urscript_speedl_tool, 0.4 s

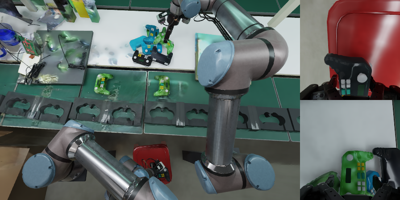R 110 672 664, -19 97 -12, -29 -17 -94, 88. L 59 1032 -181, 36 93 -10, -14 16 98, 72. Camera 757, 0 94 33, 100 0 0

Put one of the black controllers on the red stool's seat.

speedl(in_tool([0.000, 0.000, 0.039, 0.00, 0.00, 0.00]), a=5) # right
rq_move(0) # right
speedl(in_tool([0.010, 0.005, 0.030, 0.00, 0.00, 0.00]), a=5) # left
rq_move(162) # left
